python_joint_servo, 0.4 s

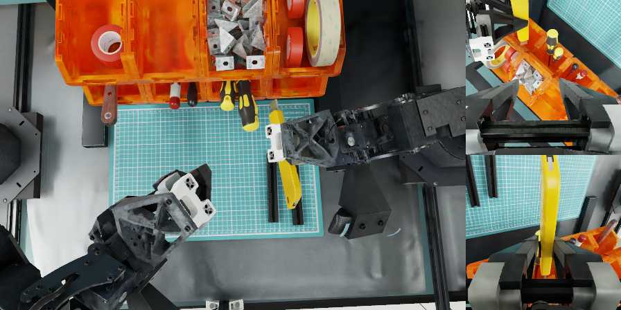R joints 14 -17 21 -12 58 -76, -51 -107 265, 7 49 -87, -9 87 48, 12. L joints -33 13 -25 46 93 38, -109 26 364, 55 -47 -69, -21 72 -66, 48. Camera -158 -29 810, 18 0 -98, -4 -100 -1
right.servo_j([0.245, -0.291, 0.367, -0.211, 1.015, -1.327])
right.gripper.move(0.012)
left.servo_j([-0.575, 0.219, -0.430, 0.808, 1.626, 0.660])
left.gripper.move(0.048)

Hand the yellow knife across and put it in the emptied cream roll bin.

right.servo_j([0.065, -0.175, 0.253, -0.006, 0.634, -1.525])
right.gripper.move(0.000)
left.servo_j([-0.578, 0.233, -0.437, 0.817, 1.626, 0.649])
left.gripper.move(0.047)
